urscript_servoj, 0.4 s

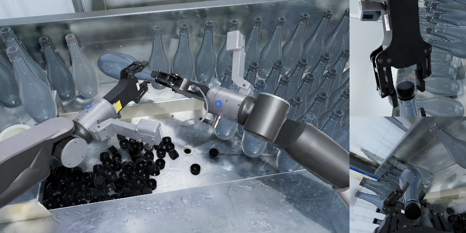R joints 59 44 -51 -101 130 11 -31, 590 -27 295, 73 65 -24, 20 -53 -82, 46. L joints -96 39 112 -87 -16 0 16, 636 9 282, 74 -67 -2, -13 -11 -99, 36. Camera 107 26 746, 63 -11 -77, -16 -99 0
servoj([1.0289, 0.7670, -0.8981, -1.7661, 2.2713, 0.1982, -0.5484]) # right
rq_move(89) # right
servoj([-1.6716, 0.6811, 1.9600, -1.5142, -0.2772, -0.0014, 0.2873]) # left
rq_move(123) # left

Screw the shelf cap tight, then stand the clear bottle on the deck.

servoj([1.0269, 0.7777, -0.8953, -1.7777, 2.2766, 0.1963, -0.5492]) # right
rq_move(80) # right
servoj([-1.6706, 0.6810, 1.9602, -1.5088, -0.2769, -0.0033, 0.2884]) # left
rq_move(255) # left
